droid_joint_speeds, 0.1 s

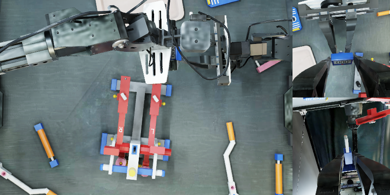R joints -40 3 57 131 60 29, 126 -79 154, -6 98 -17, -99 -4 12, 12. L joints 16 18 -11 -10 52 18, 126 -64 187, 0 -52 -85, -100 -2 1, 39. Camera 3 6 871, 3 -2 -100, 0 -100 2

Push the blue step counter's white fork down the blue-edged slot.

[0.01, 0.01, 0.01, -0.01, -0.03, 0.03, 0.58, -0.02, -0.02, -0.02, 0.01, 0.03, -0.01, 0.55]
